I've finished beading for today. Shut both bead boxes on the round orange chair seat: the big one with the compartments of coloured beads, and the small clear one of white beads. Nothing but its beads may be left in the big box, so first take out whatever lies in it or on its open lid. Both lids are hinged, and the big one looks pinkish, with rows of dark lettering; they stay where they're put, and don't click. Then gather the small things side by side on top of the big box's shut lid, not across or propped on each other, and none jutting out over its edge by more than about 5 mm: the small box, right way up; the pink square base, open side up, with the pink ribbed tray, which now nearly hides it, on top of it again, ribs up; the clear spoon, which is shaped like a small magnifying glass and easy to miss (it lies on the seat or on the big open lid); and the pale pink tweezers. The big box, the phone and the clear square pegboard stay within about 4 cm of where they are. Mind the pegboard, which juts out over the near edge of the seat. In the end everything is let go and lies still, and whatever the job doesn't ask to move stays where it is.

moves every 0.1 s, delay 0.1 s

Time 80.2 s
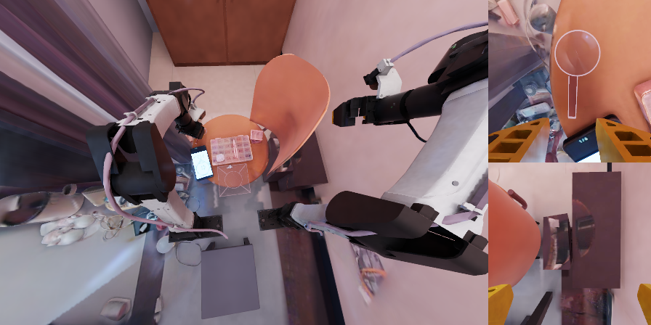C571 R581580316494589546599501512094 L449645333502599514595502468034

L504510501501502498500
L503509501
L503506501
L503506501
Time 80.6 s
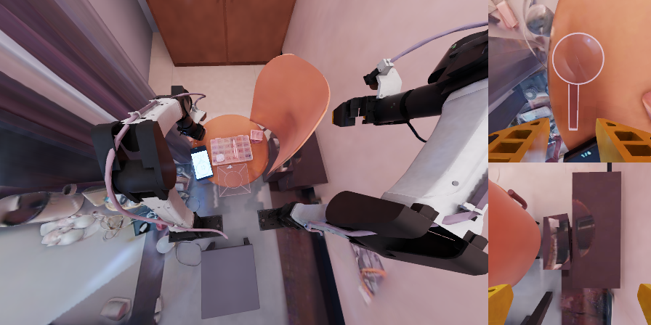C571 R581580316494589546599501512094 L449649332502599514594502467034

L503506501
L503506501
L503503501
L503500502
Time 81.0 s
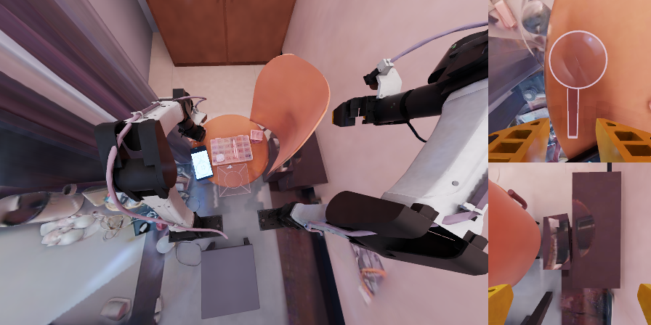C571 R581580316494589546599501512094 L449652332502599513594502467034

L503497502
L503497503
L503497503
L503497503
L503497503
L503497503
L503497502
L502497502
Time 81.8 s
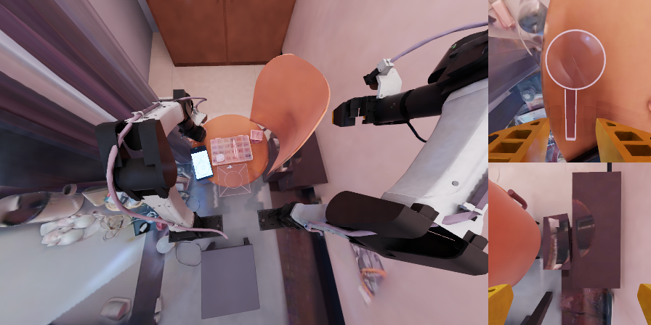C571 R581580316494589546599501512094 L449652332504599513594501466034

L501497502
L500497502
L500497502
L500497502
L500497502
L500497502
L500497502
L500497502
L500497502
L500497502
L500497502
L500497502
L500497502
L500497502
L500497502
L499500502
L498504502
L497506503
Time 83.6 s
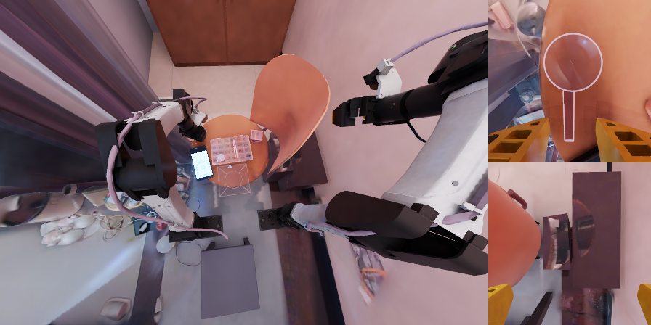C571 R581580316494589546599501512094 L450652333504599514594501466034

L497509502
L498513500
L499514499498500499500
L500516496496500499500
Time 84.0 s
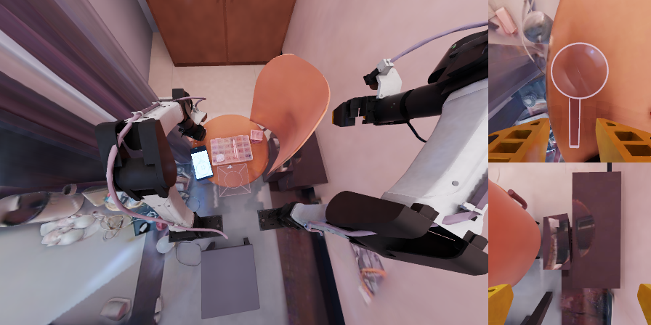C571 R581580316494589546599501512094 L449652334504599517594502466034

L500517495496500499500
L499515496497500500500
L499515497497500500500
L499516497497500500500
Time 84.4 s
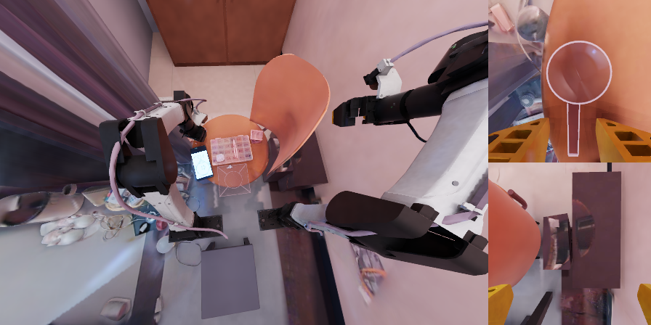C571 R581580316494589546599501512094 L449655334505599515594501466034

L499516496496500500500
L499516497497500500500
L499517497497500500500
L499518496496500500500
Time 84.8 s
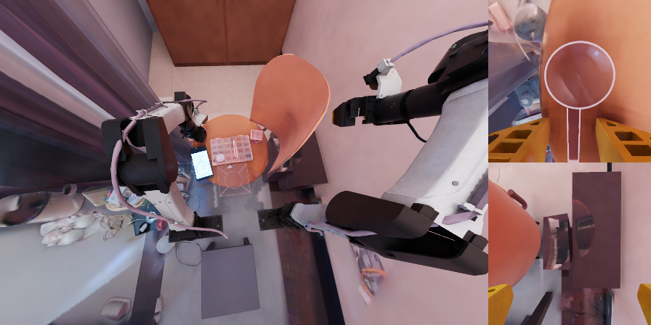C571 R581580316494589546599501512094 L449656334505599514594500466034

L500500500500500500500
L500500500
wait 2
L500501500500500500495
L500501500500500500495
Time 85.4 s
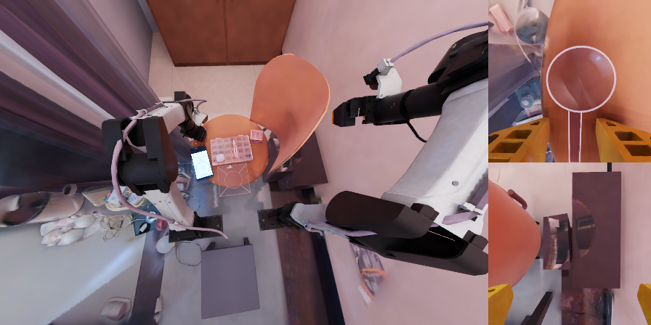C571 R581580316494589546599501512094 L449656335505599515594500466032

L500501500500500500492
L500501499500500500492
L500501499500500500492
L500501499500500500492
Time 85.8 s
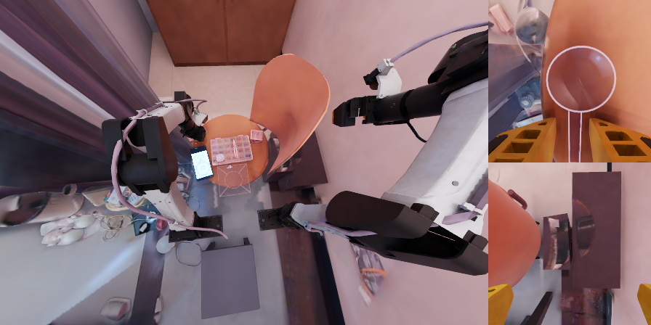C571 R581580316494589546599501512094 L449656335505599515594500466021

L500501499500500500492
L500501499500500500492
L500501499500500500493
L500501499500500500495
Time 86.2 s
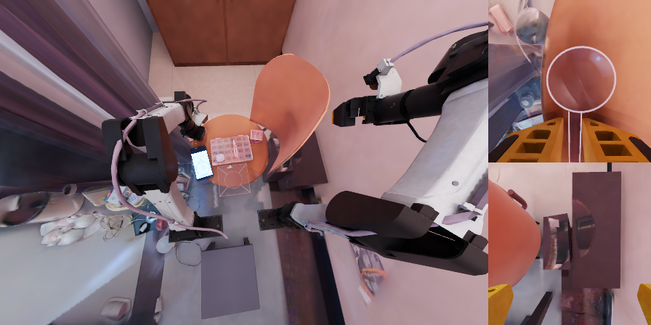C571 R581580316494589546599501512094 L449656335505599515594501466010

L500501499499500500495
L500501498499500500495
L500501498499500500495
L500501498499500500495
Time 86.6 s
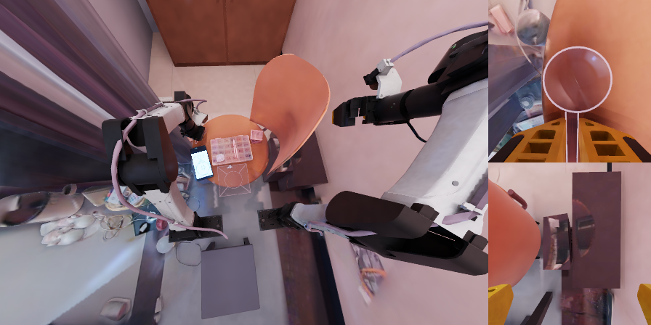C571 R581580316494589546599501512094 L449656335505599515594501466007

L500501498499500500495
L500479499502500500506
L500457499505500501500
L503440501508499501500
L506428507512498502500
L520445504510494501500
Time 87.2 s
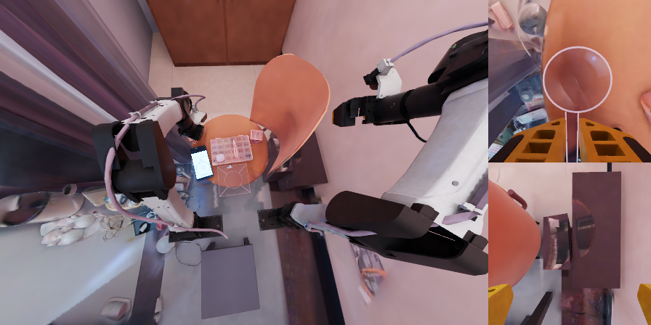C571 R581580316494589546599501512094 L450644333505598517594501467007

L532468498505489500500
L539486491500487500500
L539495486497484500500
L537496483497482500500
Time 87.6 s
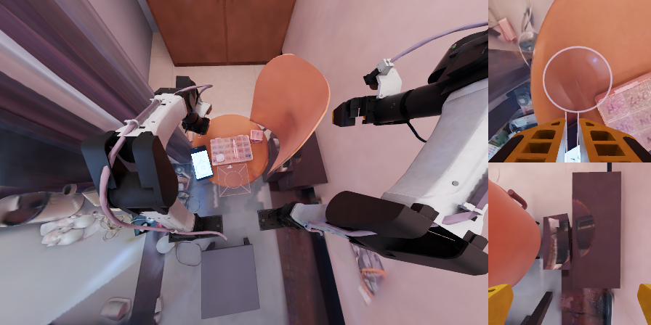C571 R581580316494589546599501512094 L462637332505598521596500473007

L536495482497481501500
L537495481498480501500
L537495482498480501500
L535495482498480502500
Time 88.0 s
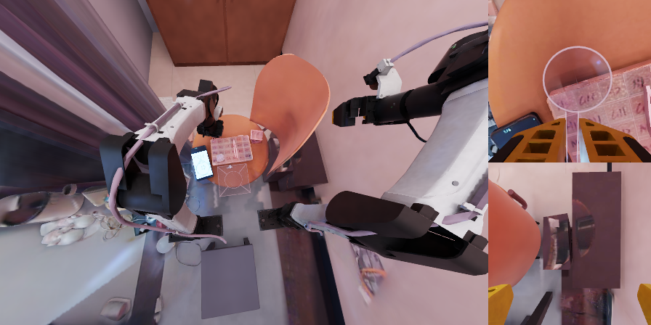C571 R581580316494589546599501512094 L476637328504598517599498487007

L535495483499480502500
L536494485500479502500
L535494486500479502500
L536493488500479502500
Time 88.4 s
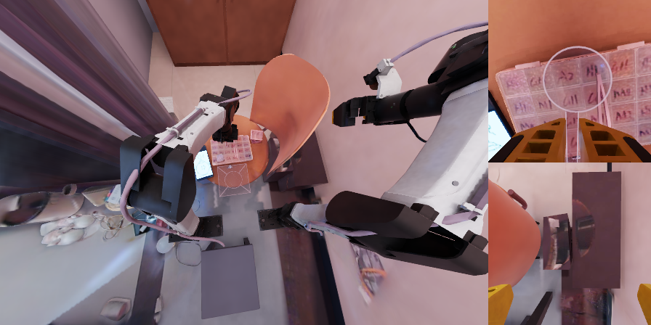C571 R581580316494589546599501512094 L489637321502599513600498502007

L537493491501479502500
L537496493501480502500
L532512492499481503500
L526523493499483503500
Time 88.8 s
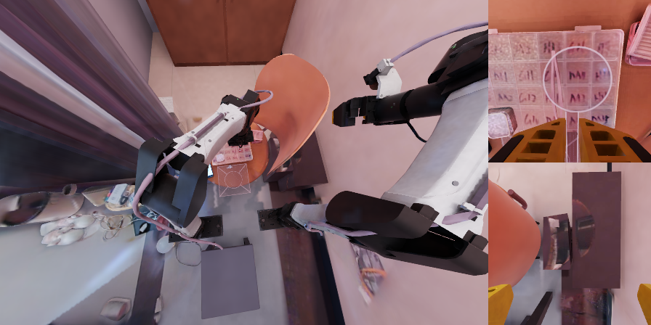C571 R581580316494589546599501512094 L503636317501599512598497518007

L516523496500487504500
L507523499501491504500
L500524499501494504500
L495527497500496505500
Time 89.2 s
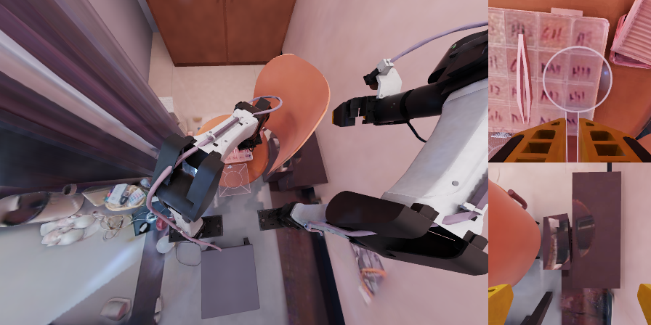C571 R581580316494589546599501512094 L508641317501599514596495527007

L494527495498497506500
L494523495498498506500
L495520496499499505500
L495519496499499505500
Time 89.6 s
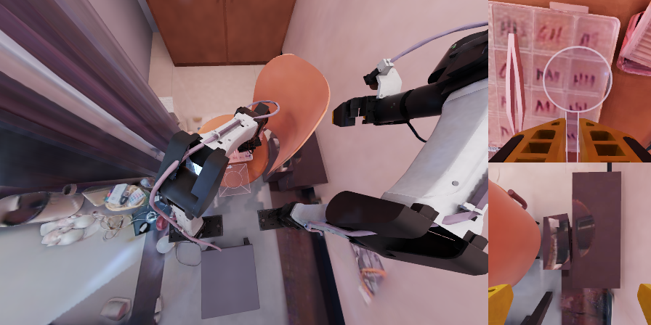C571 R581580316494589546599501512094 L508646317500599513596496528007

L495519495499499505500
L495519495499499505500
L495518495499499505500
L495515495499499505500
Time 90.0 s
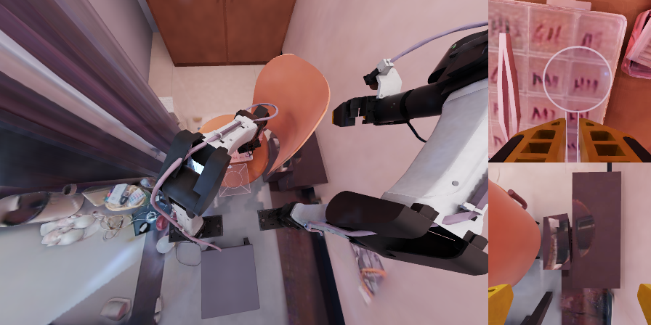C571 R581580316494589546599501512094 L508649317500599513596496528007

L495512495499499505500
L495511495499499505500
L495510496499499505500
L495510496499499505500
L495510496499499505500
L495510496500499505500
L496510496500499505500
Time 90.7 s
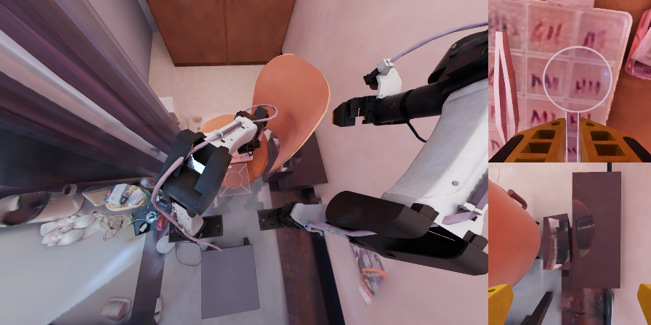C571 R581580316494589546599501512094 L508650317500599512596497528007

L496508496500499504500
L497506497500499504500
L497506497499499504500
L497506497499500503500
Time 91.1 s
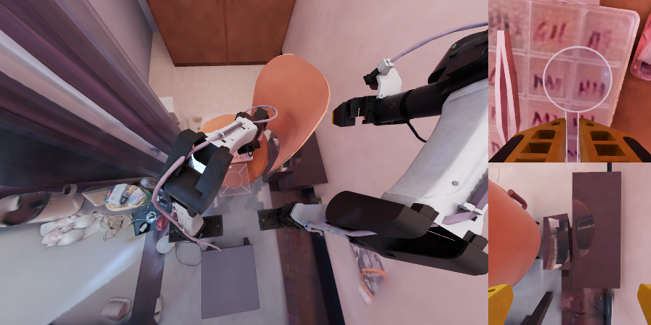C571 R581580316494589546599501512094 L507651317498599513596498529007

L498506497499500503500
L498506497499500503500
L498506497499500503500
L497506497499500503500
L498506497499500503500
L498506497499500503500
L498506497499500503500
L498506497
L498506497
L498505497
L498505497
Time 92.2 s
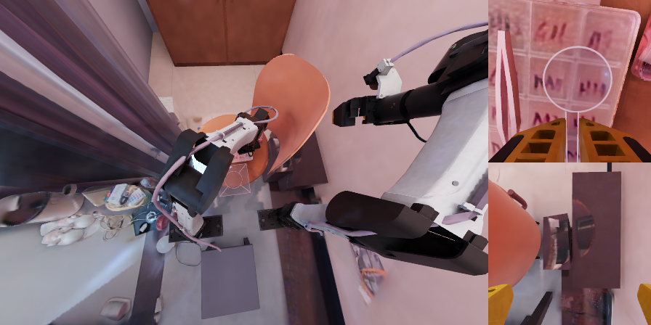C571 R581580316494589546599501512094 L507651317497599513596499528007

L498505497
L498505497
L498505497
L498501497499499501514
L498498497
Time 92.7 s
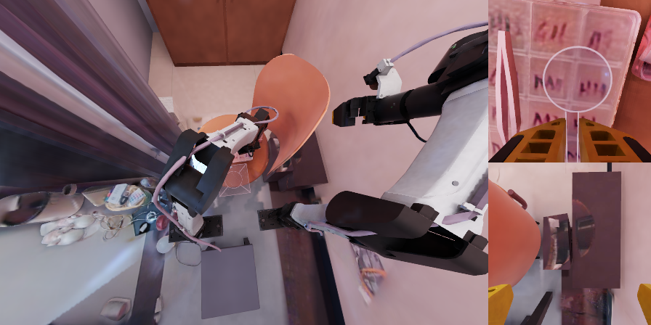C571 R581580316494589546599501512094 L507651317497599513596499528012

L498498498500499500518
L498498499500500500510
L498498498500500500505
L498498498
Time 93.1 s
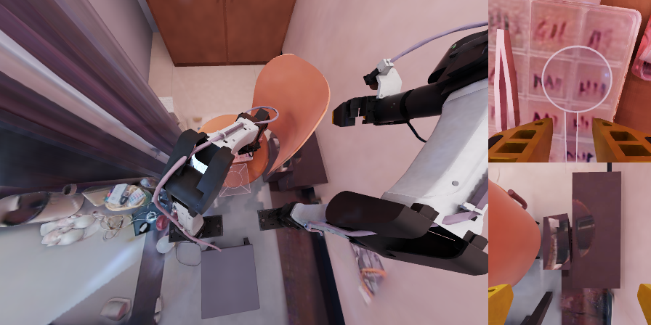C571 R581580316494589546599501512094 L508651317497599513596499529029

L498498498
L498498498
L498484498502500499500
L498471498505500497500
L499458500508500495500
L501445503511500493500
L502454505510520498500
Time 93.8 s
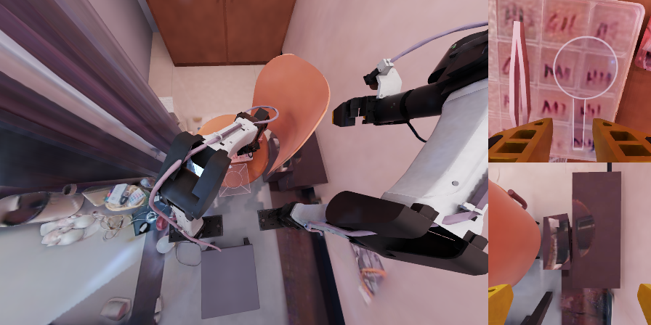C571 R581580316494589546599501512094 L507645315498599515596497529029

L502469505508540504500
L501481504505556509500
L501484504505565512500
L501484504505569513500
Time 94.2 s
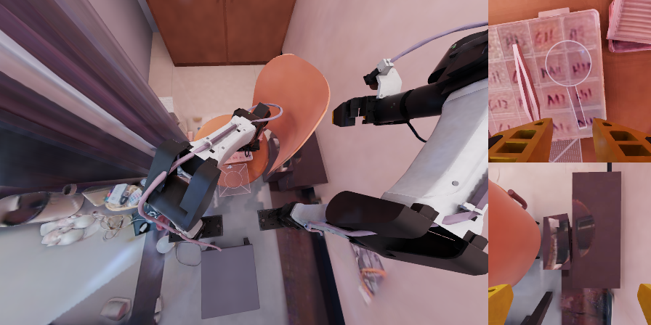C571 R581580316494589546599501512094 L507641315500598518599503487029

L501484504505571513500
L502484504505572513500
L502484504505573513500
L502484503505573514500
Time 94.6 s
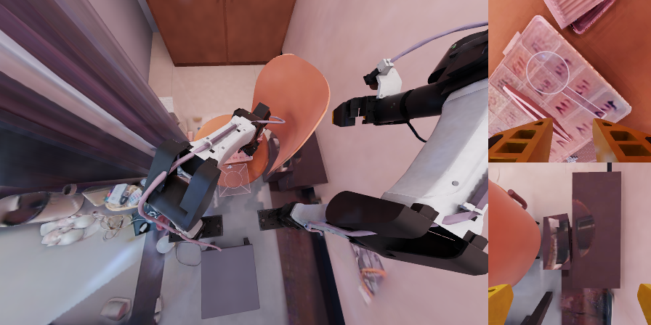C571 R581580316494589546599501512094 L506641316500598517568513428029

L502484503505573513500
L512484515506555502515
L521484526505537491515
L531484536505522481522
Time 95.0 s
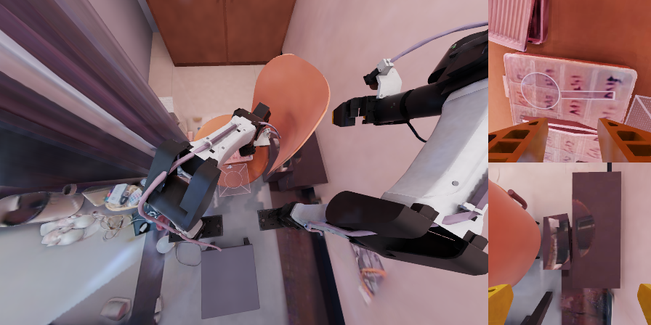C571 R581580316494589546599501512094 L507640318502598518516517403043

L534486542503514475515
L533489536501511475522
L532488531500510476515
L530486526501508478508
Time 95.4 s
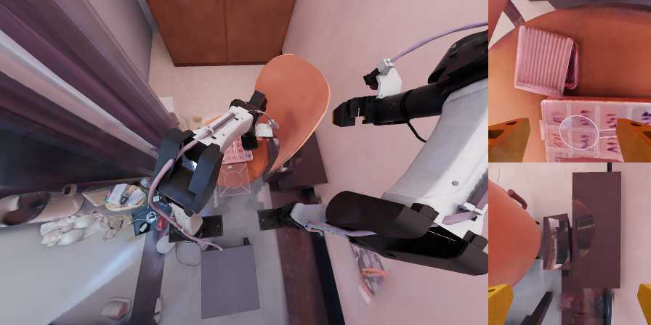C571 R581580316494589546599501512094 L515641329522596517511515402072

L523484519502506483500
L517489514502505487505
L514493512502504489505
L511496512502503491500
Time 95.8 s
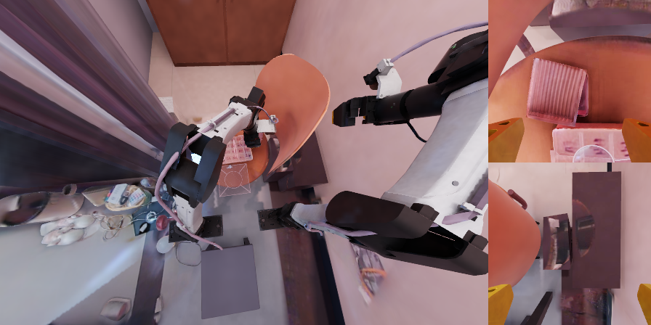C571 R581580316494589546599501512094 L519642332533593516509513401076

L509496511502503492500
L508495511503503492500
L508495511503502492500
L507497509502502493500
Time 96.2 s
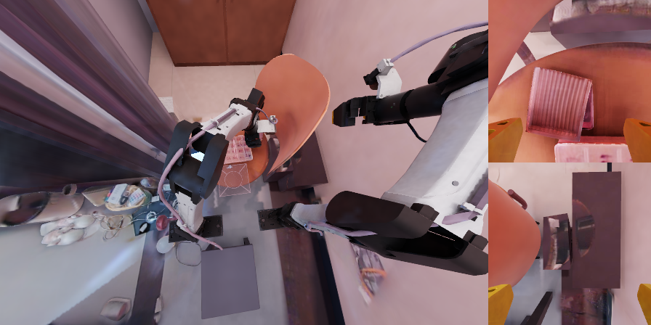C571 R581580316494589546599501512094 L521644334536592516508514401076

L506499507501502494500
L505498506501502494500
L504495505501502494500
L503492505501502495500
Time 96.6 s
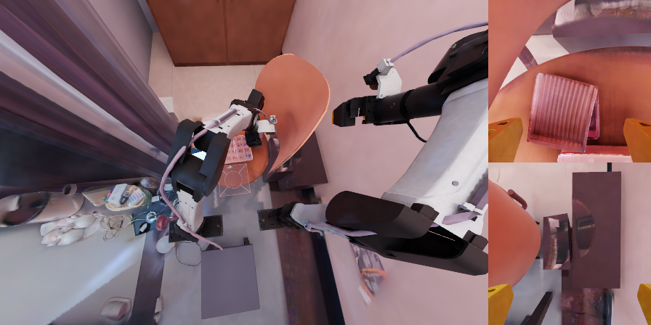C571 R581580316494589546599501512094 L521646335537592516508514401076

L503493504501502495500
L503493504501502495500
L503492504501502495500
L503492504501502495500
L503493504501502495500
L502492504502502495500
L502493504502501495500
L502493504501501496500
L502493503501501496500
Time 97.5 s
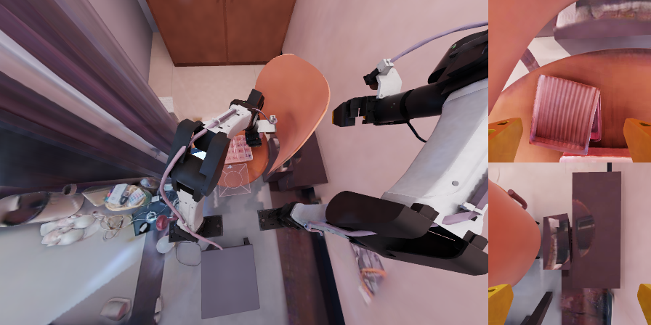C571 R581580316494589546599501512094 L522646335538591516508514401076

L502492503501502496500
L502492503501502496500
L502492503501501496500
L502492503501501496500
L502492503501501496500
L502492503501502496500
L502492503501502496500
L502492503501501496500
L502492503501501496500
L502493503501501496500
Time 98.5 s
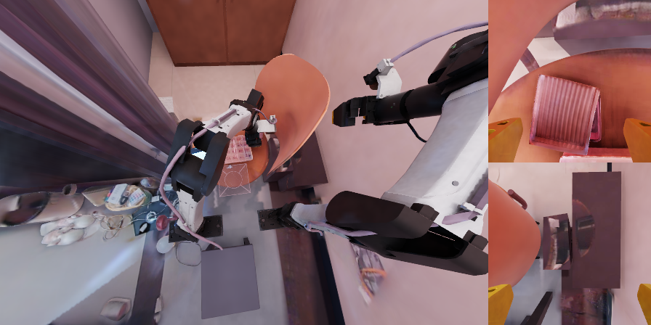C571 R581580316494589546599501512094 L522646335538591516508514401076

L502493503501501496500
L502493503501501497500
L502493503501501497500
L502493503501501497500
L502494505502502496500
L502494507502503495500
L502496508503504495505
L502497508503504495505
L503498506502504496500
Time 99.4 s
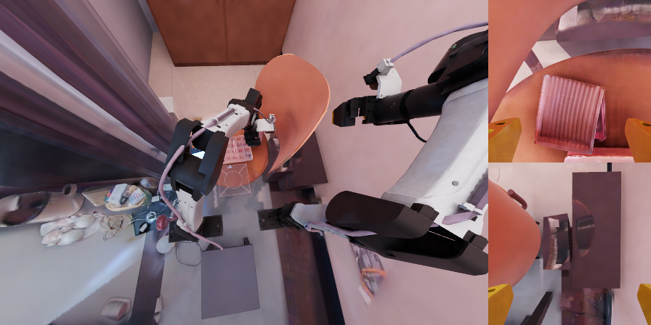C571 R581580316494589546599501512094 L521646337541590517507516401080

L503498504501503497500
L503498503501502497500
L503496504501502497500
L502495504502501498500
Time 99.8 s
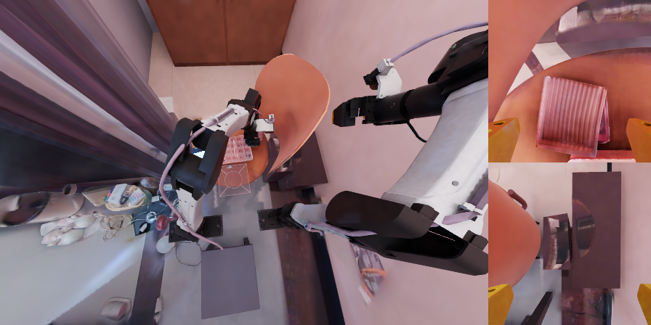C571 R581580316494589546599501512094 L521646337542589516505515401080

L502495504502501498500
L502496504
L502496504
L502496504
L502496503
L502496504
L502496503
L502496503
L502496504
L502496504
L502496504
L502496503
L502496503
L501496503
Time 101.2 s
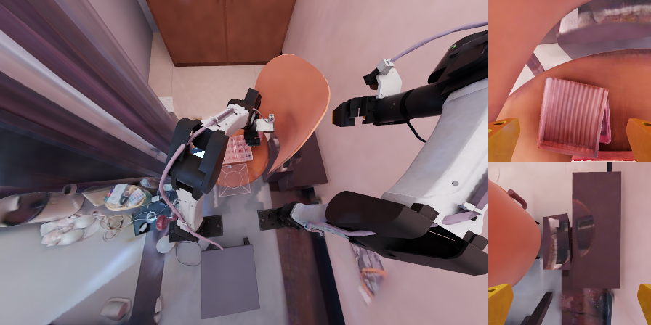C571 R581580316494589546599501512094 L522646337542589517505516401081

L501496503
L501496503
L502496503
L502496503
L501496503
L501496503
L501499502
L501502502500501498500
L501505501
L500508500
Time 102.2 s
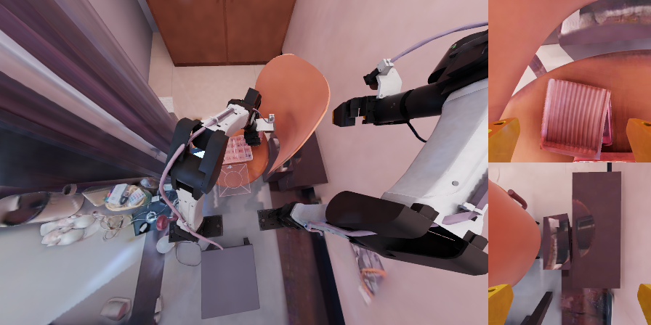C571 R581580316494589546599501512094 L522647337543589517505517401081

L500510500498501499500
L500511499
L500510499
L500508500
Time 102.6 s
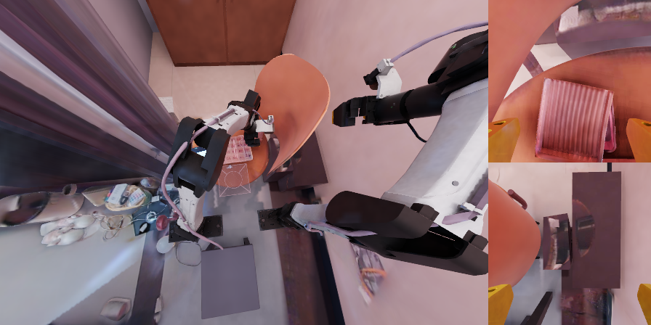C571 R581580316494589546599501512094 L522650337542589515504515401081

L500507501499500499500
L500507500
L500509499
L500508500
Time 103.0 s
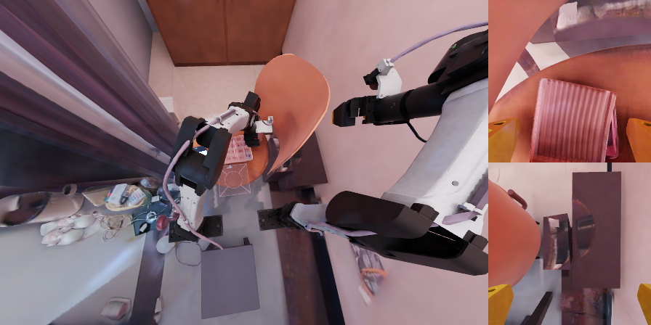C571 R581580316494589546599501512094 L522652338542589515504515401081

L500507499499500500500
L499510498
L499511498497500500500
L499510498
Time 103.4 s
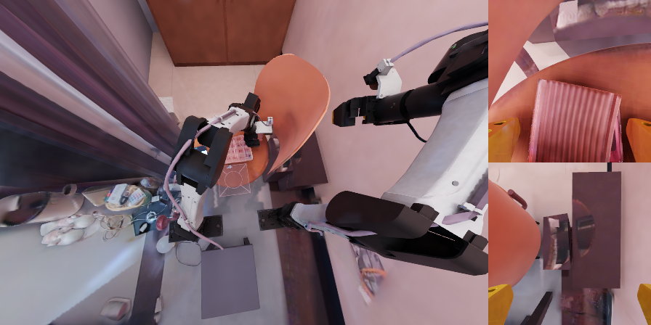C571 R581580316494589546599501512094 L522654338542590515504514401081

L500510498
L500509499
L500510499
L499514497497500501500
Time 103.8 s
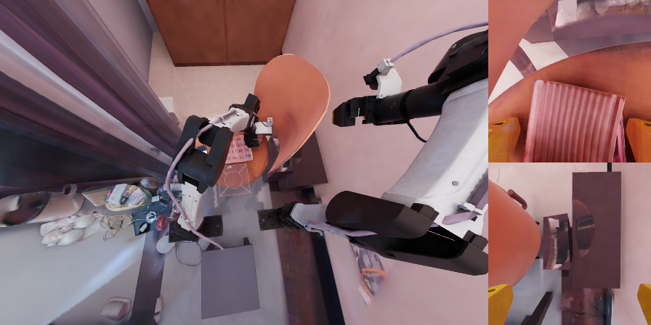C571 R581580316494589546599501512094 L522654338543589515504514401081

L498517497497500501500
L500500500500500500500
hold
hold
